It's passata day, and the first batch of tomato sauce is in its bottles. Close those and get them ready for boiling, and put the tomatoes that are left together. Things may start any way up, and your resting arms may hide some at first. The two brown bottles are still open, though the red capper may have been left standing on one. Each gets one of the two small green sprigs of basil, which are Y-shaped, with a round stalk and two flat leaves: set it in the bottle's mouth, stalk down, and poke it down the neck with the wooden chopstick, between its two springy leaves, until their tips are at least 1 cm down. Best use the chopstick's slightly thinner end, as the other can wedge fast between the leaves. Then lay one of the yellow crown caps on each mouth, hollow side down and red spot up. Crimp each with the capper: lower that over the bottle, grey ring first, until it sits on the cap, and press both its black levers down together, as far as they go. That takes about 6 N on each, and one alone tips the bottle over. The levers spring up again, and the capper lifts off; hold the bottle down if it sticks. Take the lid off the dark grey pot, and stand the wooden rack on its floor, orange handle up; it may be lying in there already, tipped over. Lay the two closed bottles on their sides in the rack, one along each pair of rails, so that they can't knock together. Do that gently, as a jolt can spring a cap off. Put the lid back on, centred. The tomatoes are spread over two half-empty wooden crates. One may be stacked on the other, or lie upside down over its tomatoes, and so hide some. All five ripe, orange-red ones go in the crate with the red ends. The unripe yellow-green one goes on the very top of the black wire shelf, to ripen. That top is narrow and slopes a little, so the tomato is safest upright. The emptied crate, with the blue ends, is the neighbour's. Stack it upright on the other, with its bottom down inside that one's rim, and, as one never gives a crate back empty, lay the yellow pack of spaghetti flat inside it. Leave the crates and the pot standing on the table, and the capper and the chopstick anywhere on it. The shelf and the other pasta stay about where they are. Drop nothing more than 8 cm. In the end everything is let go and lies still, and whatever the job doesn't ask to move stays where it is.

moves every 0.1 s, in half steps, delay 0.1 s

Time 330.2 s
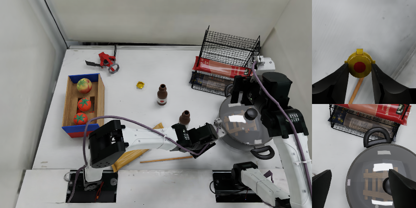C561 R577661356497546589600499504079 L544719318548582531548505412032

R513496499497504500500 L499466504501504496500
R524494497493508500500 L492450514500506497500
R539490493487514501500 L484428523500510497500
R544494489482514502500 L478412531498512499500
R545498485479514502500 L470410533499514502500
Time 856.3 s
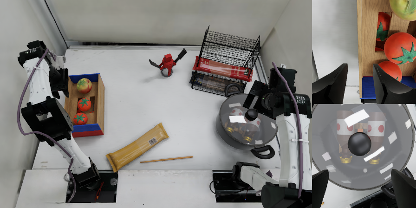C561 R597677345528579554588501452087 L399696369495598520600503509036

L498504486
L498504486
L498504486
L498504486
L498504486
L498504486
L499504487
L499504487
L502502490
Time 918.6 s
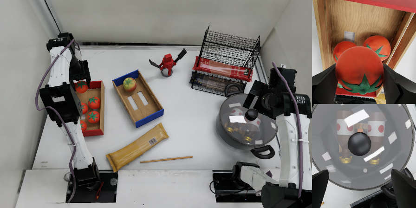C561 R597677345528579554588501452087 L413706387493599510597504525058

L489530509
L493518507
L498504503
L500498503
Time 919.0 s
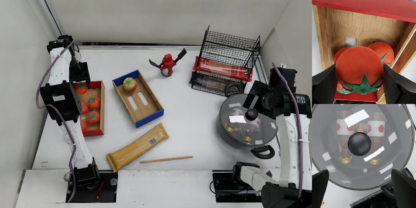C561 R597677345528579554588501452087 L412710388494599508597504526058

L502496501
L502496501
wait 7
L500506500
L500514500
L500534500
L501552496
L502564494
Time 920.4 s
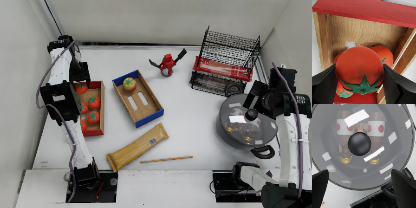C561 R597677345528579554588501452087 L411713389494599509597504526058

L501560498502498501500
L499554502
L498550503
L499538504
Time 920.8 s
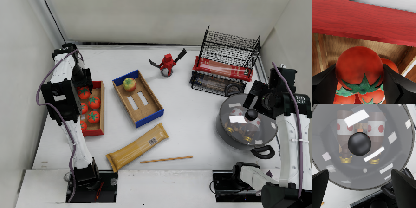C561 R597677345528579554588501452087 L412723388494600507597504525058

L499528504
L499522502
L500518497
L500512493
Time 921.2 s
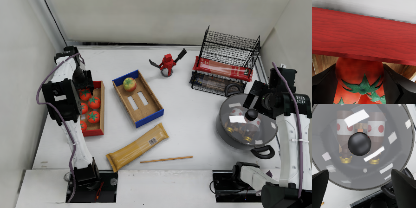C561 R597677345528579554588501452087 L411727390494599510597504526058

L501510491
L501508488
L501506488
L502508487
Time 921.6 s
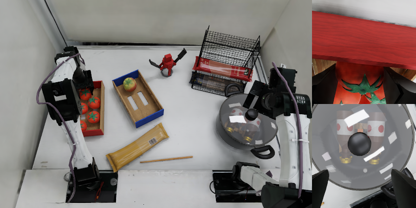C561 R597677345528579554588501452087 L411727390494599511597504526058

L502506487
L501504488497498498514
L501502491498498499510
L501502491498498499508
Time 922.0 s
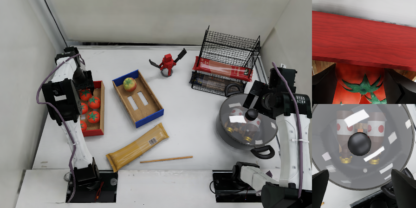C561 R597677345528579554588501452087 L411728390494599510597504526065

L500502490
L500502490
L500502490
L501490491
L501476491
L501446491
L501416491
L501392496
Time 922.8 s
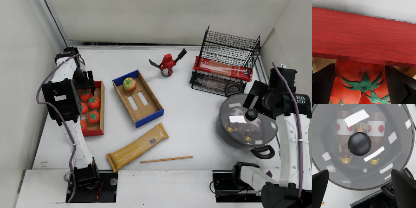C561 R597677345528579554588501452087 L412728389494599509597503525069

L501384491
L503402482
L506422475494498498500
L505454472491498499500
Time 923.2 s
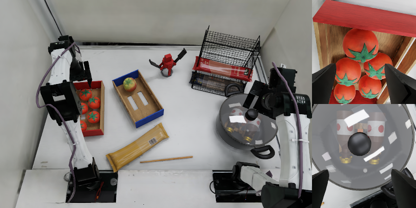C561 R597677345528579554588501452087 L411712392493599513597503526069

L506474475491498499500
L504488481492498497500
L504490488
L502490494
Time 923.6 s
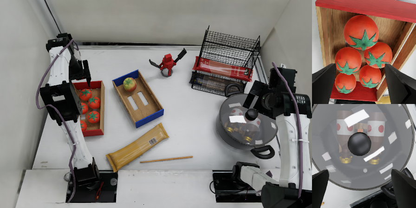C561 R597677345528579554588501452087 L412708389494599510597503526069

L501492496
L501492496
L501494496
L501494496
L501494496
L500494497
L500494497
L500494497
L501494496
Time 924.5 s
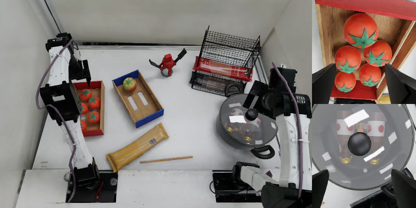C561 R597677345528579554588501452087 L412708389494599510597503525069

L501496496
L500496497
L500498497
L500496497
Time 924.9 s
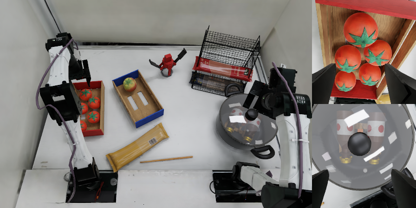C561 R597677345528579554588501452087 L412707389494599510597503526069

hold
hold
R481502509502496501500
R462506515504494501500
R437510527507488500500
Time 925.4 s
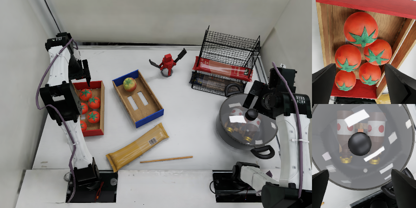C561 R596677346527579554589501454087 L412707389494599510597503526069

R426514536509488501500
R425516540510490500500
R427516544512492501500 L500504500
R426516546513492499500 L500504500
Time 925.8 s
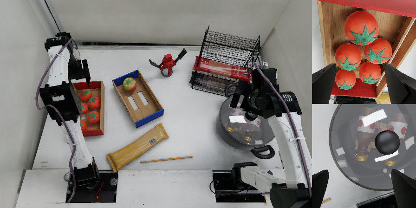C561 R583678349520578559594503465087 L412706389494599509597503526069

R424514547513492499500 L500504500
R446510538512498501500 L500504500
R446510538512498501500 L500504500
R444510541513498499500 L500504500
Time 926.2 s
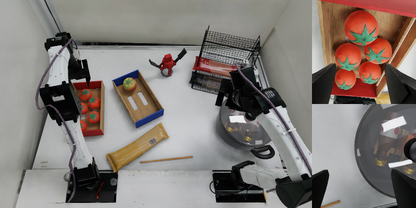C561 R571680354514576564596504474087 L412706389494599509597503526069

R427512544513492499500 L500504500
R440512536510494500500 L500504500
R444510539512494501500 L500504500
R441506542514494500500 L500504500
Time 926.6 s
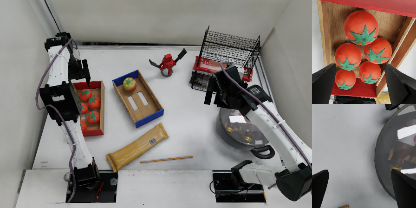C561 R561682358510574567598505480087 L412706389494599509596503526069

R422508545516490501500 L500504500
R438506537512492501500 L500504500
R438502540513492502500 L500504500
R435496545516492501500 L500504500
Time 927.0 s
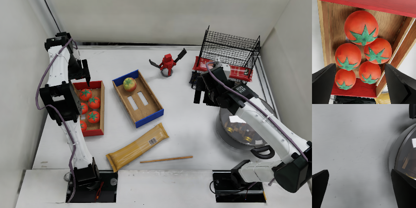C561 R551685362505572569599505488087 L412706389494599509596503526069

R418496550518488503500
R431492542517490504500
R432486545518490505500 L500504500
R430480548521490505500
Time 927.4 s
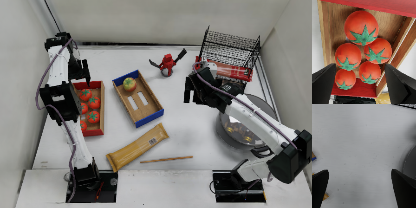C561 R541688366500570571600505495087 L412706389494599509596503526069

R413482554519486504500
R430486544516488501500
R430486544516486501500
R427484544518486503500
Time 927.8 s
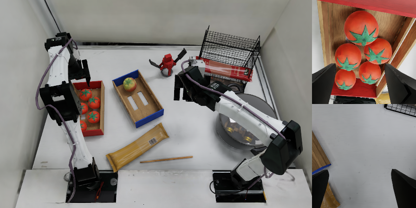C561 R530690370495567574600506501087 L412707389494599509596503526069

R411482550520482502500
R427484542518486503500
R427486542518486503500
R425482545518484503500
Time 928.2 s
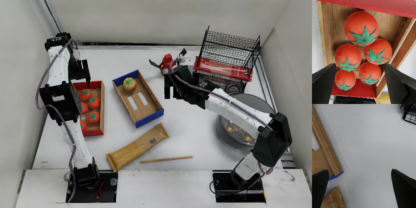C561 R520691374489565576599506509087 L412707389494599509596503526069

R408482551519482504500
R424484539518484503500
R423488537515484503500
R419484539517482504500
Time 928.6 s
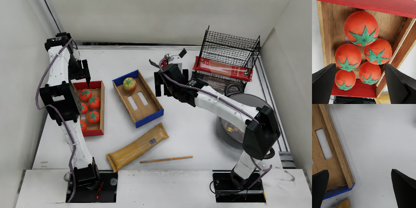C561 R510693379484561577598505517087 L412707389494599509596503526069

R404482547518480505500
R420484534517482504500
R418488533514480505500
R415486534514480505500
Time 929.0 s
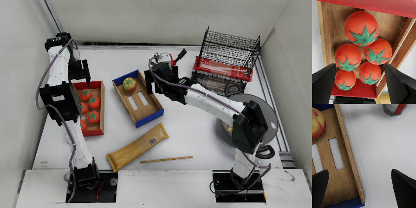C561 R500694384478558579597504524087 L412707389494599509596503526069

R399482544515476506500
R415486531514480505500
R416490526512478504500
R414490528512478504500
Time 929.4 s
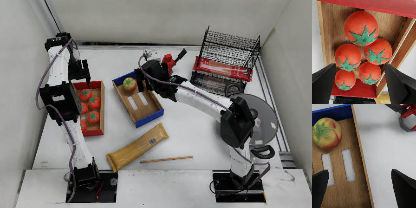C561 R489695389472555579595503531087 L412707389494599509596503526069

R399484539515476506500
R417486528513480506500
R420498524512480504500
R424502525512480504500
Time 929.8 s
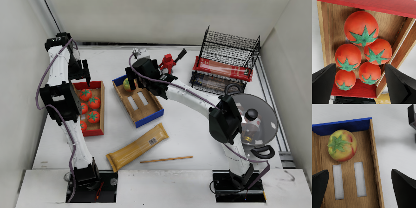C561 R479697393466552578592502539087 L412707389494599509596503526069

R419498531514480505500
R434510527511484505500
R452516520509488504500
R464512516507490505500
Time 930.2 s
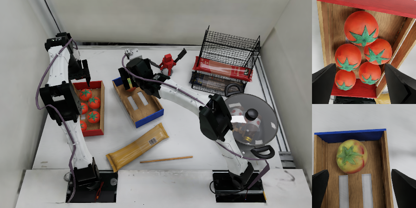C561 R471701397461550578590501544087 L412707389494599509596503526069

R468504514508492506500
R470496515507494507500
R474490513509494509500
R476490513509496509500
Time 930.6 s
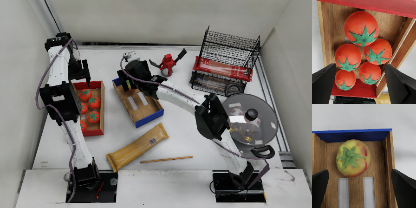C561 R469705398460550577589500546087 L412707389494599509596503526069

R476492513507496507500
R479500512505496506500
R482508512505496503500
R483502510505496503500
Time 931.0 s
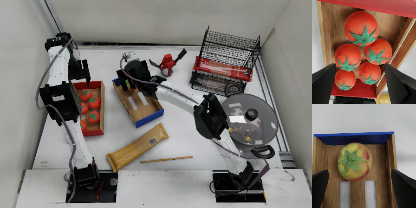C561 R468706399460549577589501546087 L412707389494599509596503526069

R483492510505496506500
R483486510507496507500
R484484509507496507500
R484486509505496506500
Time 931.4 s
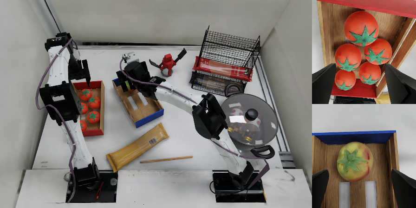C561 R468708399459549577589501546087 L412707389494599509596503526069

R487488508505496503500
R488490506505496503500
R488490506505496503500
R488490506505496503500
R488490506504496505500
R488490506504496505500
R488488506504496505500
R488490506505496503500
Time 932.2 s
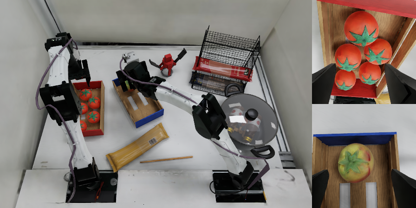C561 R468707399459548577589501547087 L412707389494599509596503526069

R488490506505498503500
R488490506505498503500
R490488508505498503500
R490490508505498503500
R490490508505498503500
R490490508505498503500
R490488508505498503500
R490488508505498503500
R490490508505498503500
R490490508504498505500
R490488508504498505500
R490490508504498505500
R487500508505496503491
R485512511505496503491
R480532515503496502493
R477550518503494502500
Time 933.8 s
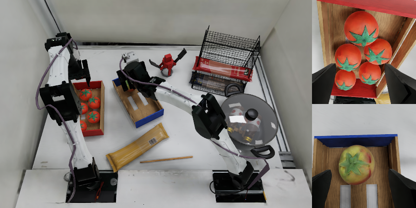C561 R467708400458547578588501547079 L412707389494599509596503526069

R475554519503494502500
R475544519504494505500
R476522517505494506500
R477506518507496507500
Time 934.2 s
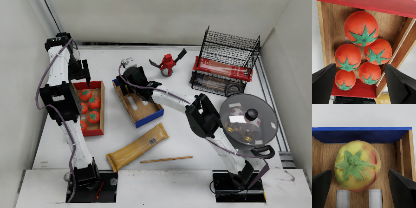C561 R465720401458550576588500548079 L412707389494599509596503526069

R477496518507496507500
R480490518507496507500
R482494515505496506500
R485500514505498506500
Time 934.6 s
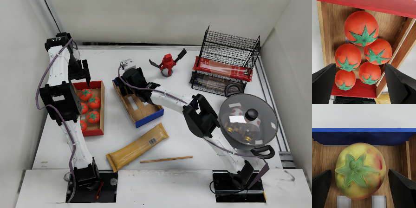C561 R463722402457549576587500549079 L412707389494599509596503526069

R487502515504498505500
R487504515504498505500
R490502515504498505500
R491496513505498506500
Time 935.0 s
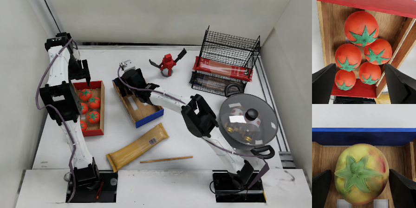C561 R462725402457549576587500549079 L412707389494599509596503526069

R491490513505498506500
R494488513505498506500
R495490511
R496492509
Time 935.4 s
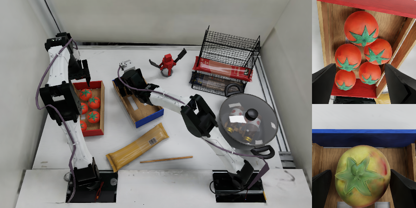C561 R462725403456548576587501549079 L412707389494599509596503526069

R496494509
R496494509
R498494510
R498494510
R497496508
R498494510
R498494510
R497494508
R499494509
R499496509
R499496509
R499496509
R499496509
R499496509
R499496509
R500498507
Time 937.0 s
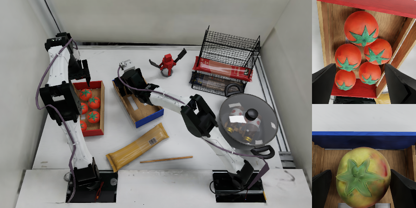C561 R461724403455547576587501550079 L412707389494599509596503526069

R500498507
R500498507
R500498507
R500498507
R500498507
R501500506
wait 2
